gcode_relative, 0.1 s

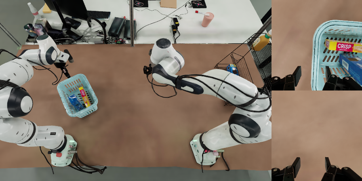R 387 -131 347, 6 6 -100, -26 -96 -7, 56. L 486 511 226, -12 -5 -99, -82 -56 13, 56. Camera -157 -12 1258, 44 -1 -90, -1 -100 0

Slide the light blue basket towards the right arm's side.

T1 G91 G1 X-1.5 Y3.7 Z-1.1 A0.1 B0.0 C-0.2 S55.7
T2 G91 G1 X-0.2 Y0.4 Z-2.0 A-0.1 B0.1 C-0.4 S55.7
